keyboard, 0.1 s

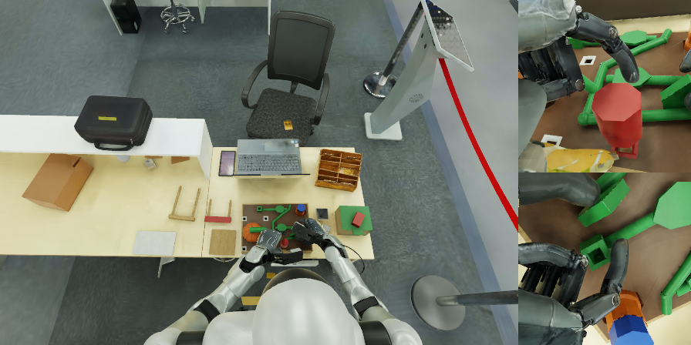R 158 1204 326, -71 71 0, 0 0 100, 33, tips 27 107 127, 18 146 136, 2 107 74, -20 110 78, -39 109 74. L 96 1187 268, 38 92 0, -8 3 -100, 60, tips 55 -100 121, 64 -167 128, 28 -105 68, 7 -114 72, -12 -119 68. Camera 1291, -1 89 46, 100 1 0

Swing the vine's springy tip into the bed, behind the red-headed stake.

R> z4 L> z17 thumb 0 2 1 index 1 -2 -1
